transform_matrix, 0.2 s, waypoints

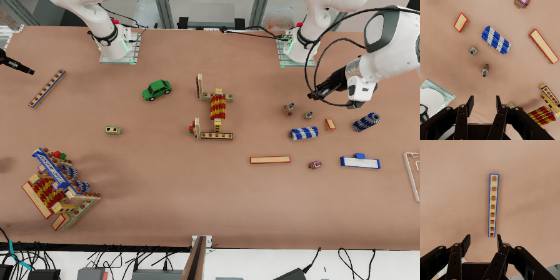R 245 -838 167, -23 8 -97, -42 -91 2, 57. L 396 439 249, -24 -21 -95, 70 -71 -2, 50. Camera 839 24 935, -32 0 -95, -1 100 0
right matrix: 0.878 -0.420 -0.230 0.245 -0.412 -0.907 0.084 -0.838 -0.244 0.022 -0.969 0.167; gripper: 0.057
left matrix: 0.673 0.699 -0.240 0.396 0.666 -0.715 -0.215 0.439 -0.322 -0.015 -0.947 0.249; gripper: 0.050

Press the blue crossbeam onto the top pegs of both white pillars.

right matrix: 0.893 -0.384 -0.235 0.218 -0.372 -0.923 0.098 -0.843 -0.255 -0.001 -0.967 0.101
left matrix: 0.670 0.702 -0.241 0.396 0.668 -0.712 -0.217 0.438 -0.324 -0.015 -0.946 0.249; gripper: 0.051
